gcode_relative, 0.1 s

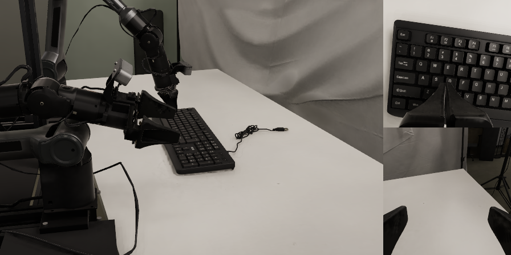R 177 -337 192, 95 -20 -25, -23 -97 -8, 100. L 332 174 50, 27 -1 -96, -2 -100 0, 0. Camera -41 -1103 475, 30 89 -34, 95 -32 0

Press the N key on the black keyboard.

T2 G91 G1 X-2.0 Y-7.4 Z0.0 A0.0 B-0.1 C-1.4 S0.0
